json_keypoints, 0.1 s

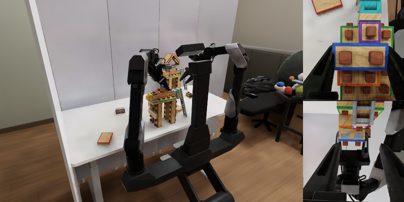R 220 -117 255, 4 81 -59, -100 4 -1, 50. L 239 10 229, -4 -61 -79, -100 6 0, 63. Camera -638 602 613, 79 -45 -41, -49 -87 0
{"right": {"points": [215.5, -213.8, 326.0, 255.2, -118.6, 255.4, 184.9, -115.7, 254.9]}, "left": {"points": [243.6, 82.9, 324.1, 197.7, 12.9, 228.5, 280.7, 7.6, 228.8]}}

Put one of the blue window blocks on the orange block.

{"right": {"points": [215.6, -213.8, 326.2, 256.0, -118.6, 255.4, 184.1, -115.7, 254.9]}, "left": {"points": [243.3, 81.9, 320.9, 214.4, 10.1, 226.1, 262.7, 6.9, 226.1]}}
